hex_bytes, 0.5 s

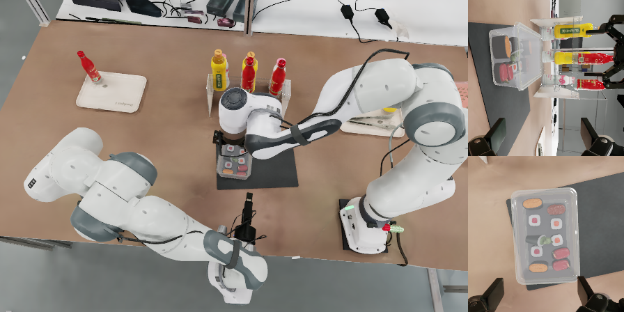R 15 976 474, 1 100 8, 99 0 -14, 88. L 72 1035 294, 13 16 98, 1 -99 16, 87. Camera 1181, 2 91 41, 100 -2 0

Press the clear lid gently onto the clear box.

77E80473B80E75580D000800800800800800800001
